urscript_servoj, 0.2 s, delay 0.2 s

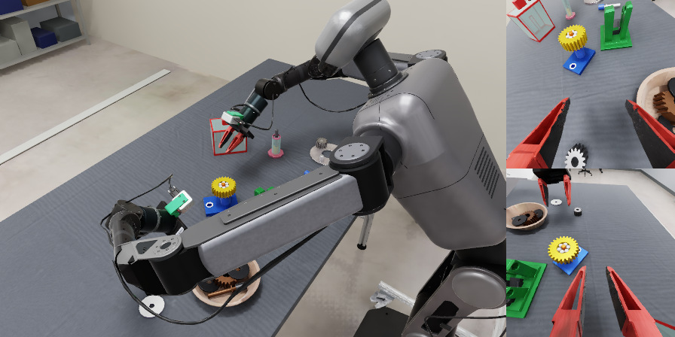R joints 25 147 -82 -1 -30 -24, 504 -27 155, 20 79 -58, 98 -19 9, 29. L joints -20 123 -92 -38 56 99, 428 268 104, -7 -73 -68, -95 26 -19, 78. Camera -140 808 906, 42 -66 -63, -84 -54 0
servoj([0.4354, 2.5668, -1.4256, -0.0204, -0.5322, -0.4272]) # right
rq_move(172) # right
servoj([-0.3472, 2.1549, -1.6045, -0.6703, 0.9694, 1.7360]) # left
rq_move(35) # left

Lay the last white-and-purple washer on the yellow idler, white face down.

rq_move(171) # right
servoj([-0.3505, 2.1381, -1.5954, -0.6436, 0.9835, 1.7303]) # left
rq_move(34) # left
